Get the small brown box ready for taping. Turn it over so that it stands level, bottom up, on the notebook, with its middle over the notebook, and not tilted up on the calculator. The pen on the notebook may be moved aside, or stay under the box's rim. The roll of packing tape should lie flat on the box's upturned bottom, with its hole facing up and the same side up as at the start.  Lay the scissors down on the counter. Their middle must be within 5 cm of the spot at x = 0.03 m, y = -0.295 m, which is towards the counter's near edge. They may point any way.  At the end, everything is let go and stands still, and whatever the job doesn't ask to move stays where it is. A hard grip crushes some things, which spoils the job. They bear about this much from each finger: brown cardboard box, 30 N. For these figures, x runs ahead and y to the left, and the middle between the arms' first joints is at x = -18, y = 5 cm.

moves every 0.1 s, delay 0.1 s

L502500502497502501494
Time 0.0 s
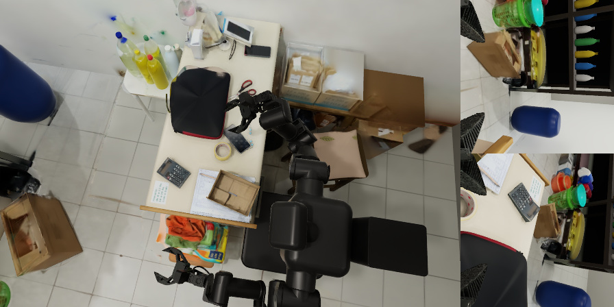C574 R489794374420557480478503597095e584806353 L410831219409528529531500595095e552824184

L504499505494505502494
L509498511488511504478e497491462
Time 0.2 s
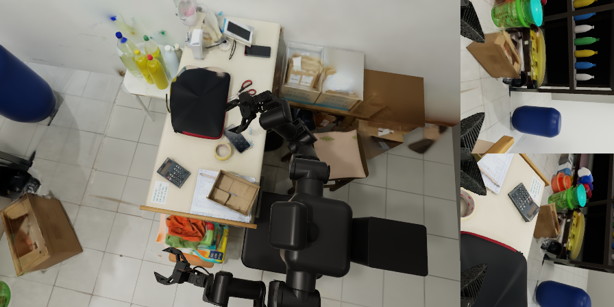C574 R489794374420557480478503597095e584806353 L410831219409528529531501595095e552824183

L513497514483515505480e495487452
L516498517478519507469
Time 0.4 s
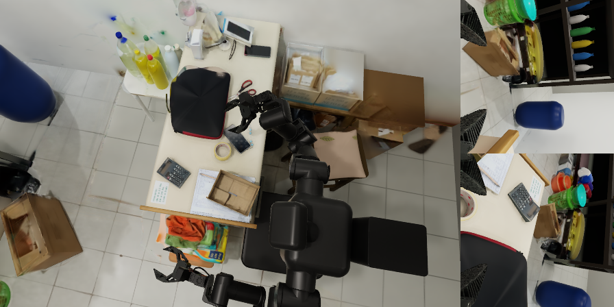C574 R489794374420557480478503597095e584806353 L412830221411529535540512591084e551822175

L519497522477522509477
L520498522476523510480
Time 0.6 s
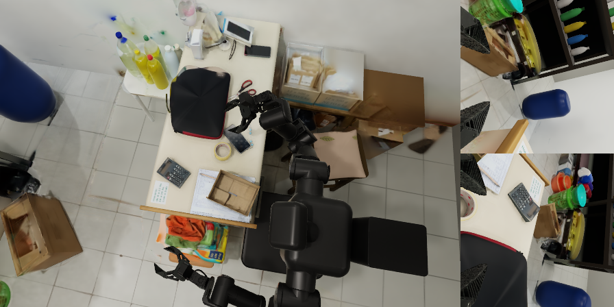C574 R489794374420557480478503597095e584806353 L414830224413529540548524585071e549819168

L519499521477522510489
L518498521478522511494
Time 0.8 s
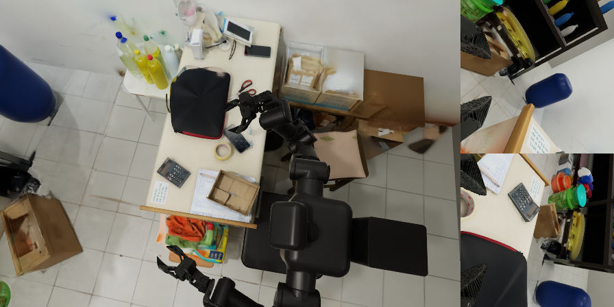C574 R489794374420557480478503597095e584806353 L419829229420532551560545567055e547814157

L518496521478523513500
L517498519479523514500
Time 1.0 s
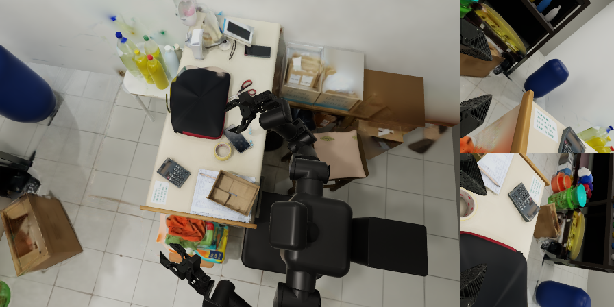C574 R489794374420557480478503597095e584806353 L423828233426533558564559548052e544809150

L517498518480522514500
L517498518481522515500
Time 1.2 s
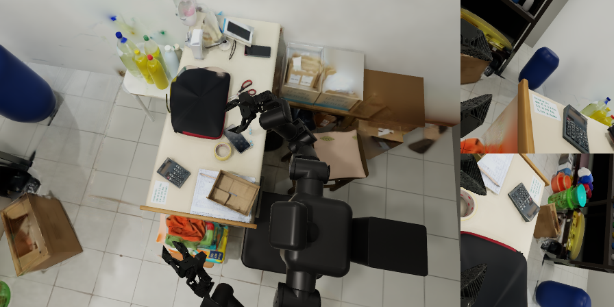C574 R489794374420557480478503597095e584806353 L426827237432535564564572528051e541804145

L517497519482523516500
L516498517482523516500
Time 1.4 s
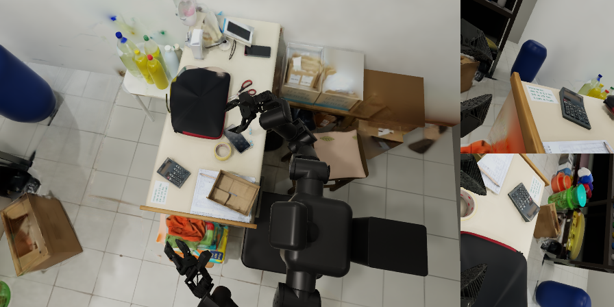C574 R489794374420557480478503597095e584806353 L430826241439536570558581508051e538799142

L515497517483523517500
L515496518485523518500
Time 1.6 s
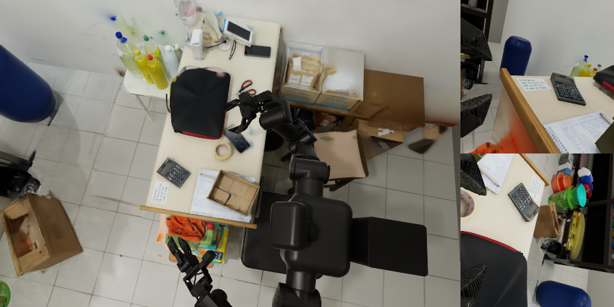C574 R489794374420557480478503597095e584806353 L434826245447539575547587489051e534796140

L514497517485523519500
L514496517486523520500
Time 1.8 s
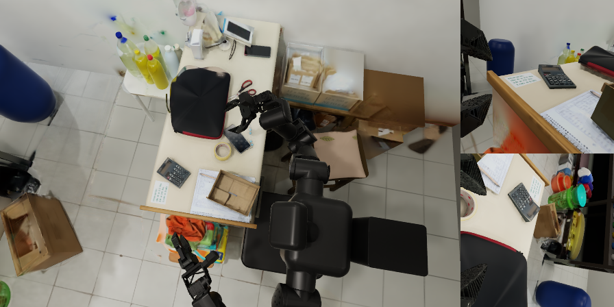C574 R489794374420557480478503597095e584806353 L436825248453540578536590476051e531794140

L514494517488524520500
L514494518489524520500
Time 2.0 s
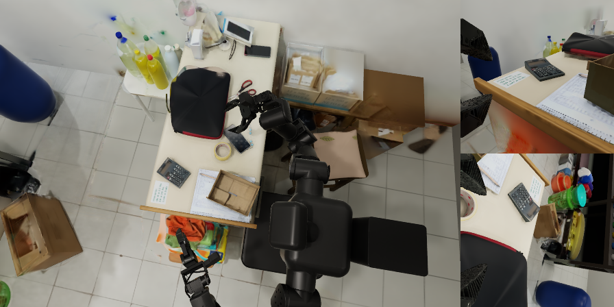C574 R489794374420557480478503597095e584806353 L441825253463543582513590459051e526791141

L513493519490524521500
L514492520492524521500
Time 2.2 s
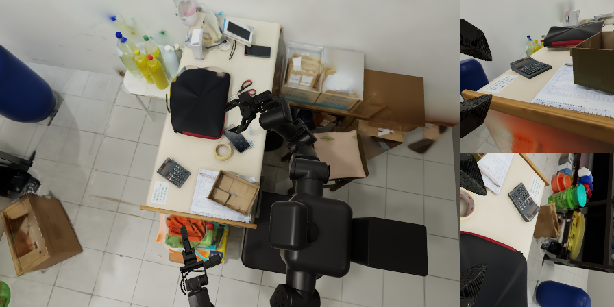C574 R489794374420557480478503597095e584806353 L444824256471545585492587451051e521790143

L514493519492524521500
L514493519493524521500
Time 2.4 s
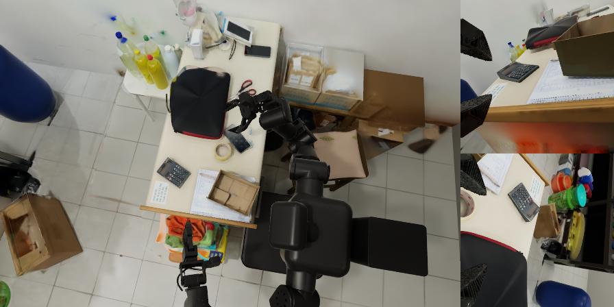C574 R489794374420557480478503597095e584806353 L447824260479546586470581449051e517789145

L515492519495524521500
L515492519496524521500
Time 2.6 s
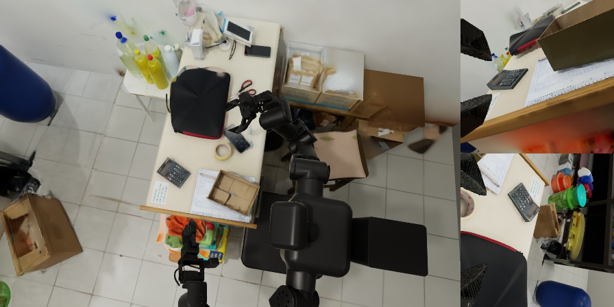C574 R489794374420557480478503597095e584806353 L450823263485548587455575451051e513788147

L516493520496525521500
L517492521497526521500
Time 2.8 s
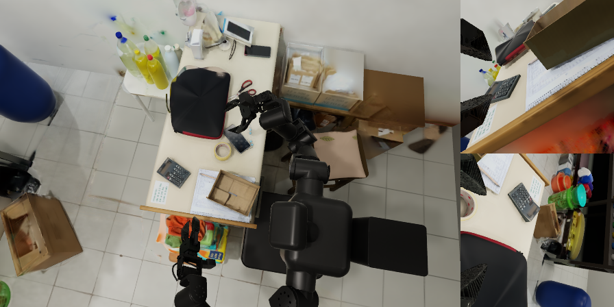C574 R489794374420557480478503597095e584806353 L453822267495549587432562461051e509786151

L518493520498526521500
L519494520499525521500
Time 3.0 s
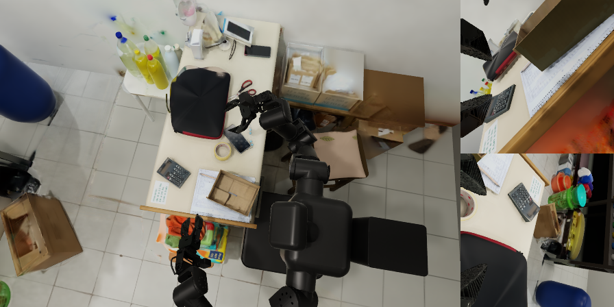C574 R489794374420557480478503597095e584806353 L456821270501550586421553470051e506785153

L519494520500525521500
L519495520501526521500
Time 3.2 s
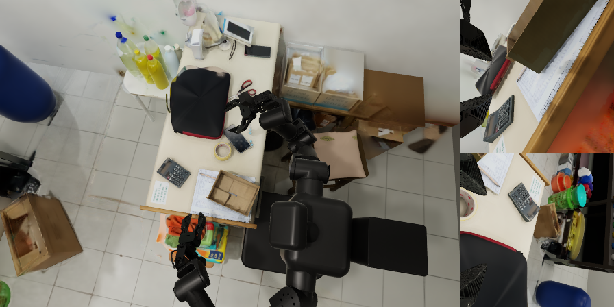C574 R489794374420557480478503597095e584806353 L460820274510552585407536489051e503782155

L519495519502527521500
L519497520502525519500
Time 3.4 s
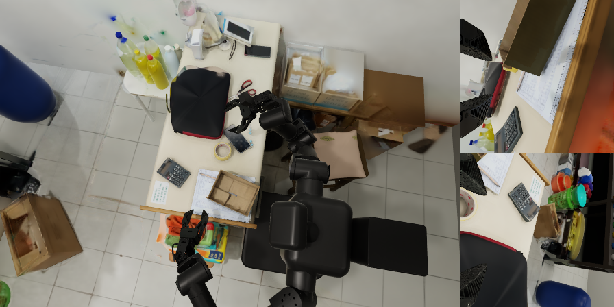C574 R489794374420557480478503597095e584806353 L463819278518554583403521507051e500781157

L517499520502523518500
L515503520502518514500
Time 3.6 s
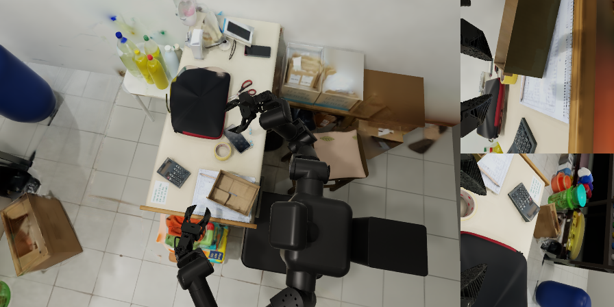C574 R489794374420557480478503597095e584806353 L467818282525555580403507525051e498780160

L513507519501513510500
L509508515501507504500
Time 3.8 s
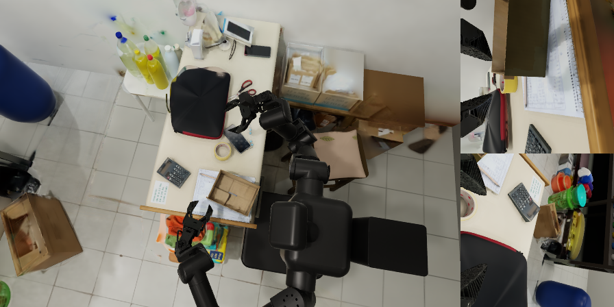C574 R489794374420557480478503597095e584806353 L470819285528557577407498536051e497780163

L506506511500503501500
L502504505
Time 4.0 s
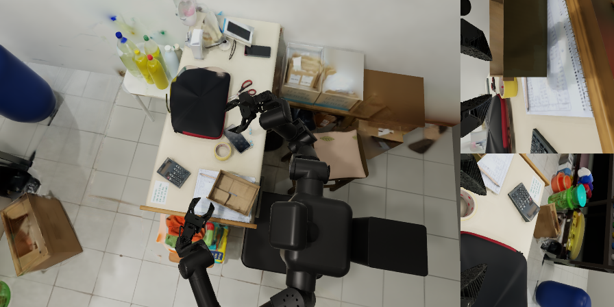C574 R489794374420557480478503597095e584806353 L471820288530557576408496540051e496781165

L502502503
hold
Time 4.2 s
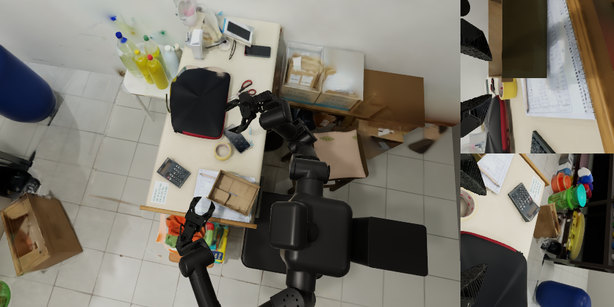C574 R489794374420557480478503597095e584806353 L472821289531557576409496540051e496781166

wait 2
L501504504500500500495
L503507509500500500495
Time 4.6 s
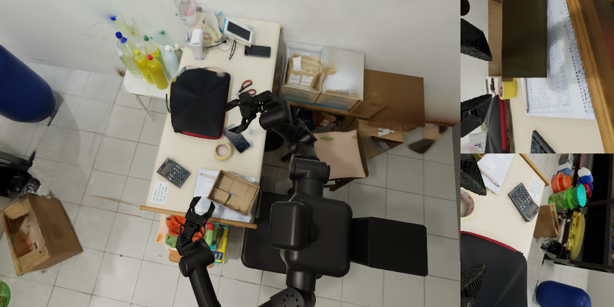C574 R489794374420557480478503597095e584806353 L472821289531557576408496540051e495781167

L508513517500500500487
L512518522500500500489
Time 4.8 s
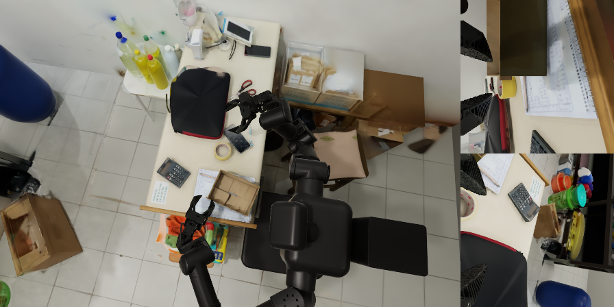C574 R489794374420557480478503597095e584806353 L472823292530557576408495540047e495782168

L513520522499501499484
L511519521499501499487
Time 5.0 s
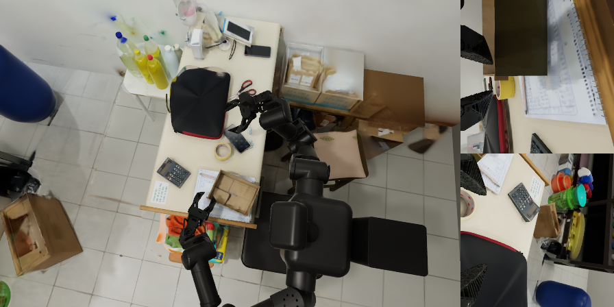C574 R489794374420557480478503597095e584806353 L474826296530558576408495540039e495783171

L508514516500500499488
L507510510500500499493
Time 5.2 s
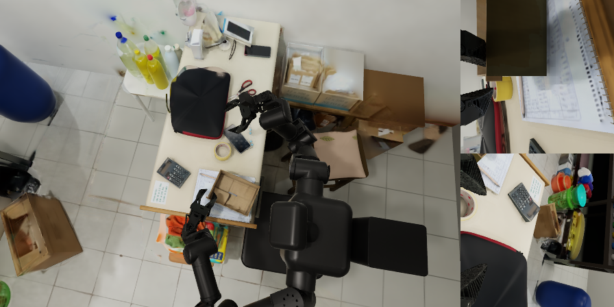C574 R489794374420557480478503597095e584806353 L476829300530558576409495540030e494785175

L503506504500500500484
L502503502500500500484
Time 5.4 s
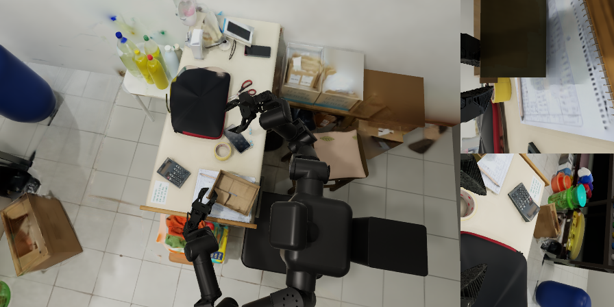C574 R489794374420557480478503597095e584806353 L477830302530558576409496540027e494786176

L501501501500500499486
L501501500500500499492
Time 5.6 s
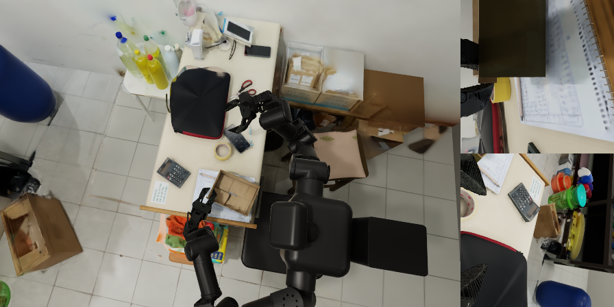C574 R489794374420557480478503597095e584806353 L477831302530558576409495540014e494786176

hold
hold
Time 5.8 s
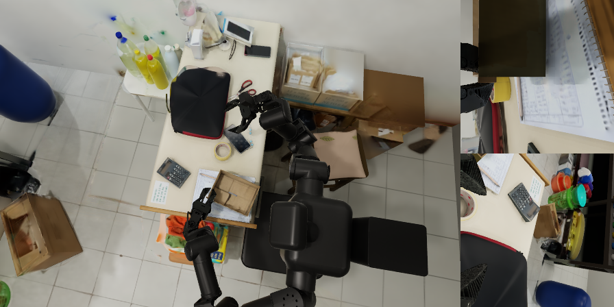C574 R489794374420557480478503597095e584806353 L477831302530558576408496540009e494786176

hold
hold
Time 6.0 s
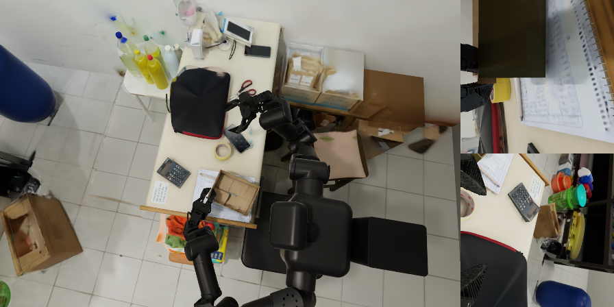C574 R489794374420557480478503597095e584806353 L477831302530558576408496540007e494786176

hold
L500500500500500500495
L500500500500500500495
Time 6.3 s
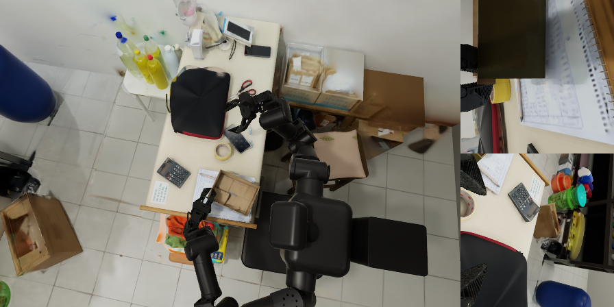C574 R489794374420557480478503597095e584806353 L477831302531558576409496540006e495786176

hold
hold
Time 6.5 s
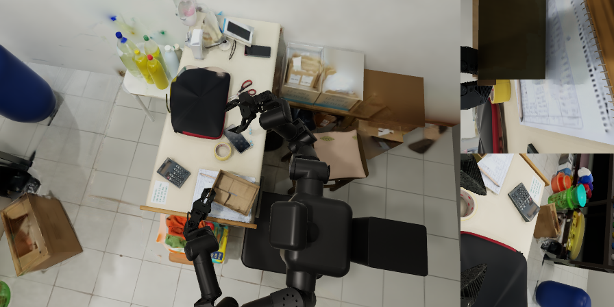C574 R489794374420557480478503597095e584806353 L477831302531558576409496540003e495786176

hold
hold
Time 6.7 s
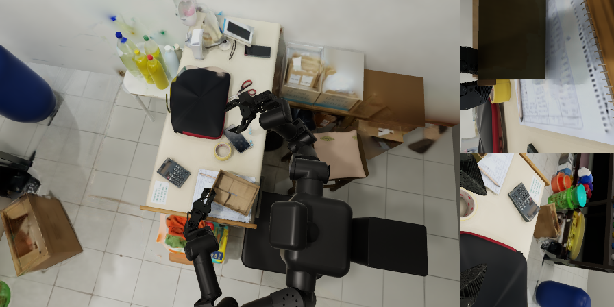C574 R489794374420557480478503597095e584806353 L477831302531558576409496540003e495786176

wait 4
L500496500
L500492500
L501484500500498498498
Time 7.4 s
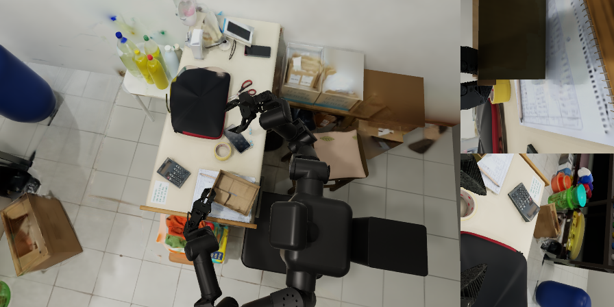C574 R489794374420557480478503597095e584806353 L477831302531558575408497540003e494786176

L501479500500496495498
L504481499499491489498
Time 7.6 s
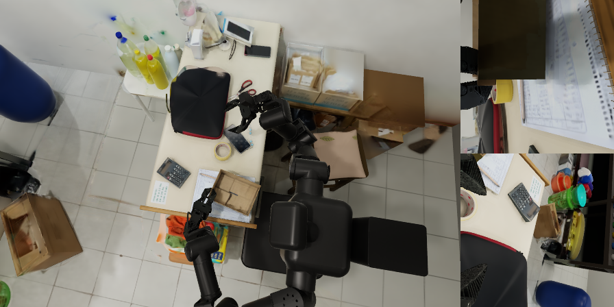C574 R489794374420557480478503597095e584806353 L478829302531558576408498539003e494785176

L506486498498487484498
L509490497497486480498
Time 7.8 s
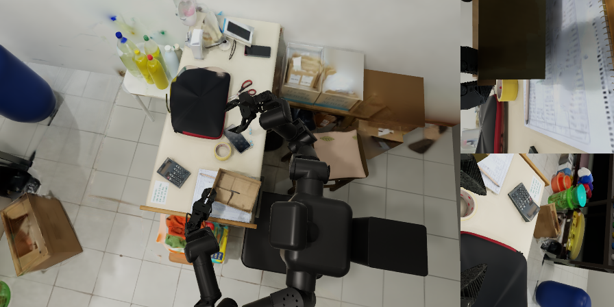C574 R489794374420557480478503597095e584806353 L479825301531555578405509531003e494785175

L510493497497485479498
L509494498498486480498
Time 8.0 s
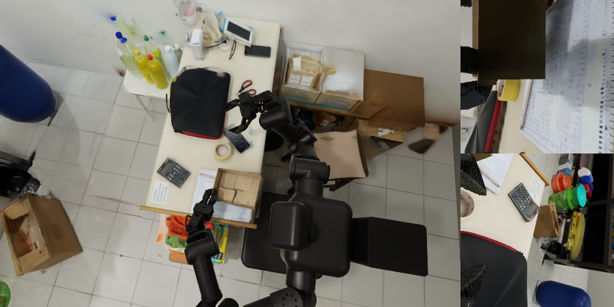C574 R489794374420557480478503597095e584806353 L481823301530553579405524520003e496787174

L511494498498487480498
L507496499498491485498
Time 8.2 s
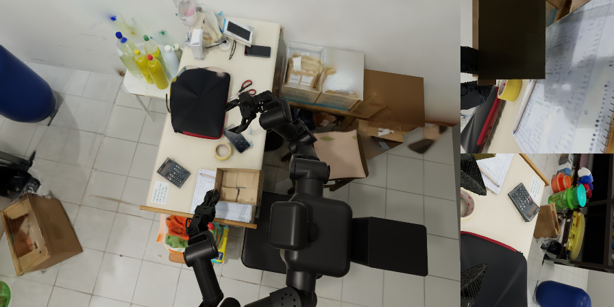C574 R489794374420557480478503597095e584806353 L483822300530550581408538510003e497789174

L504497499499494490498
L501498500500497496498
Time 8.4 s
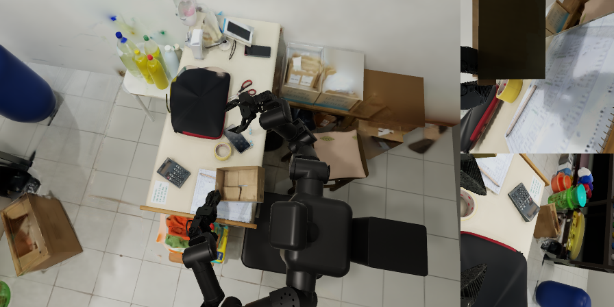C574 R489794374420557480478503597095e584806353 L484822299530548582411545505003e498791174

hold
hold
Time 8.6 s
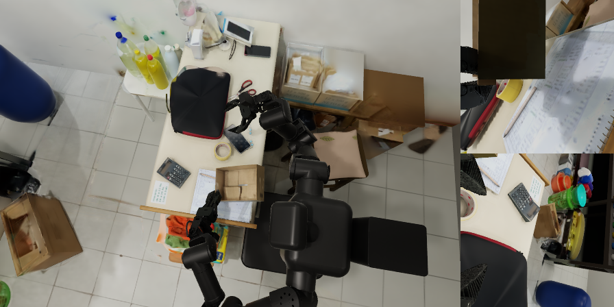C574 R489794374420557480478503597095e584806353 L484822299529548583413549503003e499792174

L500498502
L500498502
L501499501
L500499501
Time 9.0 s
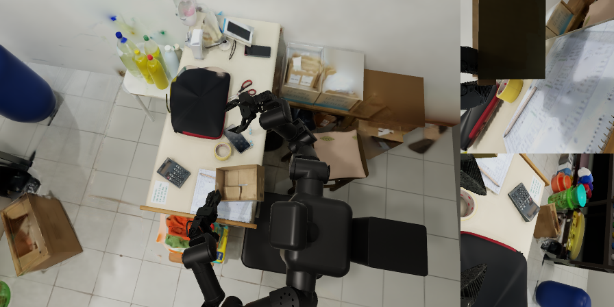C574 R489794374420557480478503597095e584806353 L484822299529548583413549503003e499792174

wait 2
L502499499500498496498
L503499499499495492498
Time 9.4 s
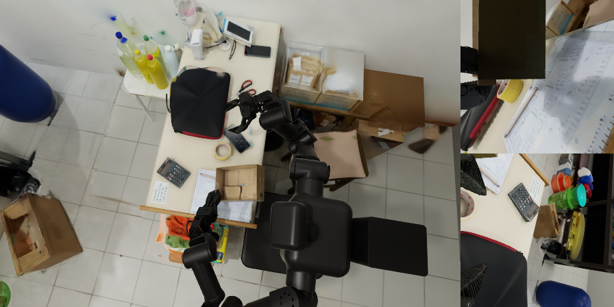C574 R489794374420557480478503597095e584806353 L484821300529547583413549503003e499792174

L506500497498491483498
L510499496497488477498
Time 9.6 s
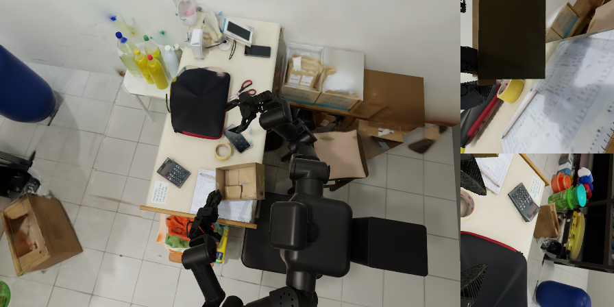C574 R489794374420557480478503597095e584806353 L485821299529545584417556498003e500794174

L510501495497486474498
L511501495497486473498
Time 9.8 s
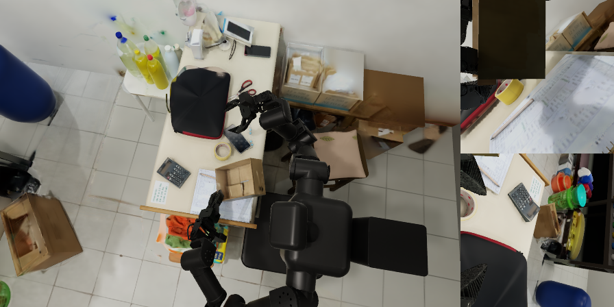C574 R489794374420557480478503597095e584806353 L488820299529542586428569490003e503797175

L511503495497486472498
L511502495497487472498
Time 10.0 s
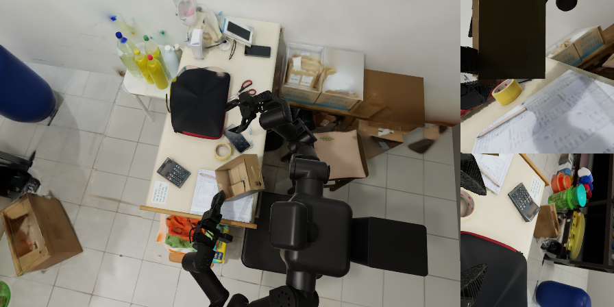C574 R489794374420557480478503597095e584806353 L490819298528538588445581482003e506800174

L511505493497488472498
L512506493497488472498
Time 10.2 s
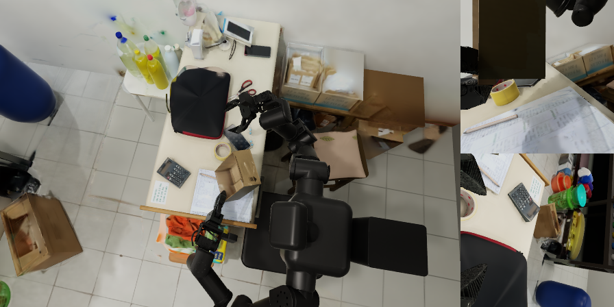C574 R489794374420557480478503597095e584806353 L492819297527534590464590477003e510803172

L515507494496489471498
L517506494497490470498
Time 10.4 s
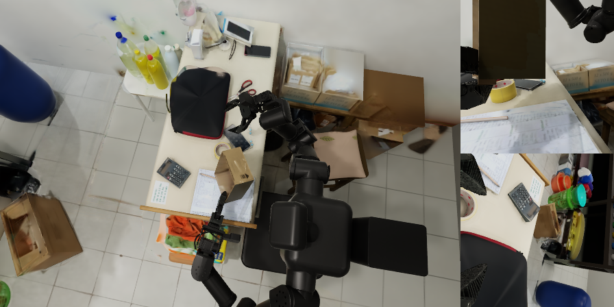C574 R489794374420557480478503597095e584806353 L493819296525530592485595473003e515806169

L517506494497490469498
L517506494497491469498
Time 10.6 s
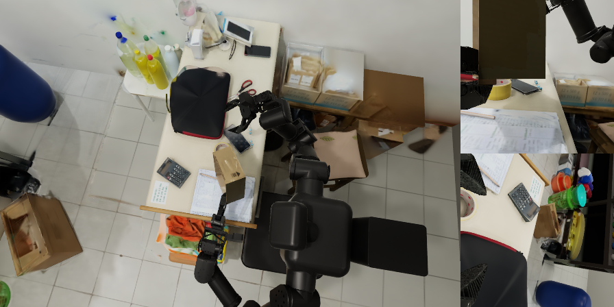C574 R489794374420557480478503597095e584806353 L496819295524526593508595471003e520808166

L518506494498492469498
L518506494498492469498
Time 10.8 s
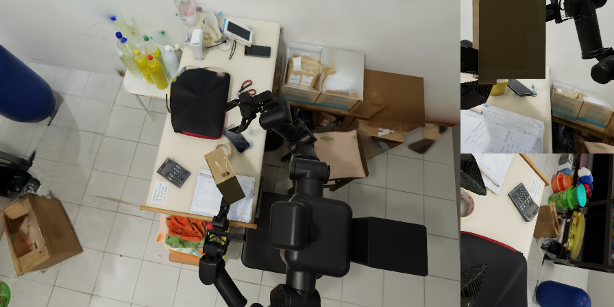C574 R489794374420557480478503597095e584806353 L498819294523522595531591471003e525809163

L518507494498493468498
L518506494498493468498
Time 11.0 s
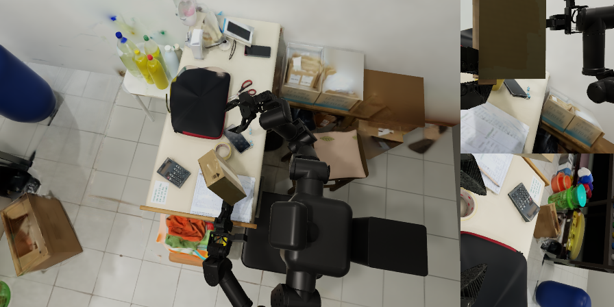C574 R489794374420557480478503597095e584806353 L500820294522519596547584473003e529810161

L517506494498494469498
L518505494499495469498
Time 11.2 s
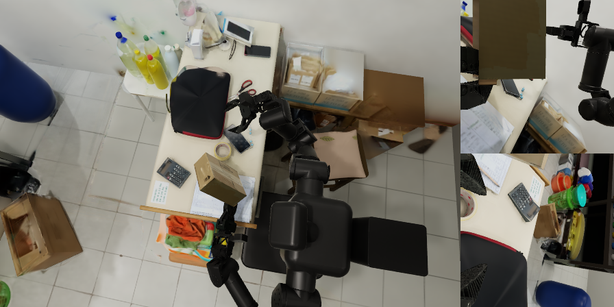C574 R489794374420557480478503597095e584806353 L503821293521515597567570475003e534811159

L516505494500495468498
L516506494500496468498
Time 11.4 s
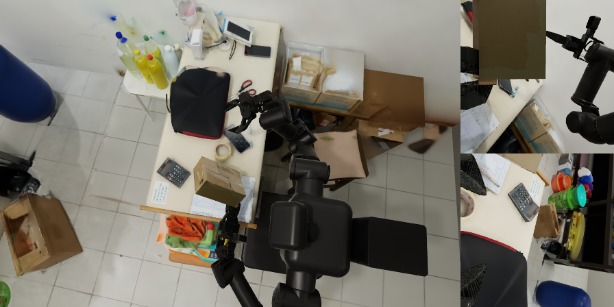C574 R489794374420557480478503597095e584806353 L506822291519510598585548479003e540812156

L515504495500497470498
L515502495500497471498
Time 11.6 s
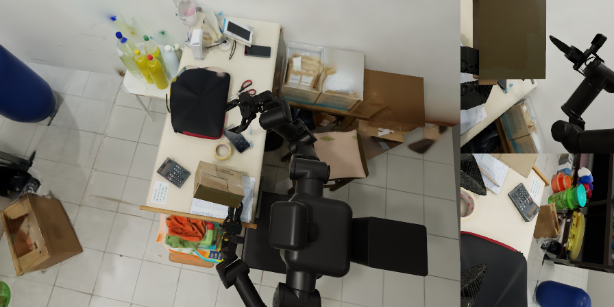C574 R489794374420557480478503597095e584806353 L508822291518506598593533481003e543812155

L512500496500498478498
L509500497500499485498
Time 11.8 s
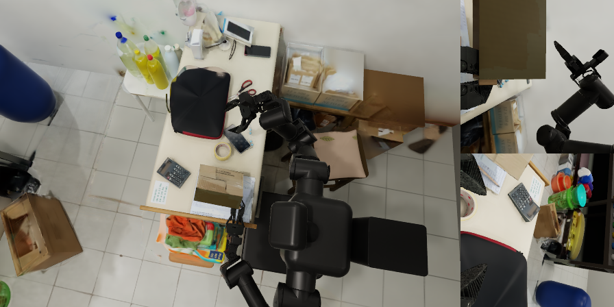C574 R489794374420557480478503597095e584806353 L511823290517502599598509483003e547812154

L504499498500499494498
L502500499
